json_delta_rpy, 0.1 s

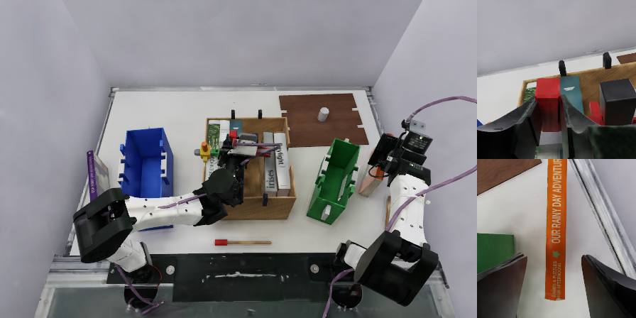R 291 -456 167, 68 -33 -65, -43 -90 1, 56. L 305 27 277, 99 -3 13, -1 -98 -20, 20. Camera -162 15 944, 51 -1 -86, -1 -100 0

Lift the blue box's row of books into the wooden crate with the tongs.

{"left": {"grip": 0.00}}
